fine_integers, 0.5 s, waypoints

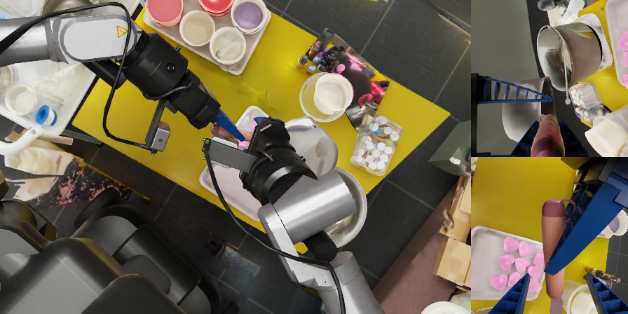R 399 48 261, 14 46 -88, 85 39 34, 57. L 385 74 263, 6 -88 -47, 14 48 -87, 20. Camera 321 17 1287, 3 3 -100, 69 -73 0
39855,4791,26091,-15037,-25167,-7335,5655,38476,7401,26269,1320,25913,-15395,1956

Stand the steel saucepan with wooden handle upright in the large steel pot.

38763,2005,31740,-15039,-25204,-7234,6092,38384,9532,26643,-829,26341,-15784,0
